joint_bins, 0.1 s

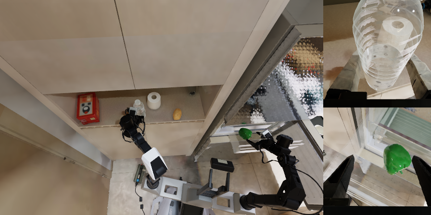R joints -6 82 -70 24 35 -34, 349 -265 323, 65 52 -55, 66 -74 9, 84. L joints 50 82 -73 5 -49 10, 343 483 428, 96 -2 -27, -2 -100 1, 62. Camera -123 249 1311, 50 10 -86, 19 -98 0

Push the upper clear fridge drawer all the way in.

118 119 136 128 129 119 190 118 122 133 126 136 125 54
